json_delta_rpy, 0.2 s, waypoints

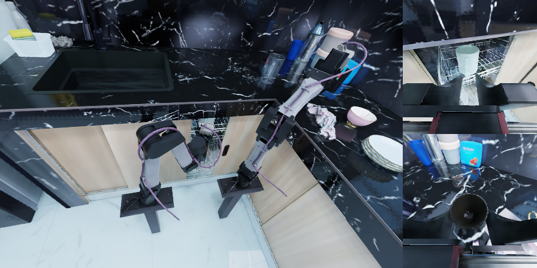R 222 -608 92, 50 -85 -19, -86 -51 0, 77. L 249 -79 -187, 91 -38 16, -39 -92 -1, 33. Camera -331 150 416, 65 -24 -72, -22 -97 11

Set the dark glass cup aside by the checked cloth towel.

{"right": {"position": {"x": -29.0, "y": -10.5, "z": -12.9}, "rotation": {"roll": 0.6, "pitch": 0.3, "yaw": -3.9}, "grip": 0.80}, "left": {"position": {"x": 0.2, "y": 0.2, "z": 0.0}, "rotation": {"roll": 0.0, "pitch": 0.0, "yaw": 0.1}, "grip": 0.39}}
